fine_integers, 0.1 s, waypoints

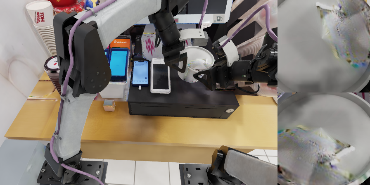R 286 -205 214, 61 56 -56, 66 -75 -4, 82. L 324 -129 223, -6 -49 -87, -99 10 2, 83. Camera -83 -1 561, 62 4 -79, 3 -100 -2
28637,-20481,21381,-23430,-8499,-12254,8184,32391,-12898,22321,18179,-20045,4691,8253

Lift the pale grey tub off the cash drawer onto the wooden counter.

28764,-19772,22719,-23091,-8795,-12476,8204,31817,-13383,22636,17922,-20005,4709,8192
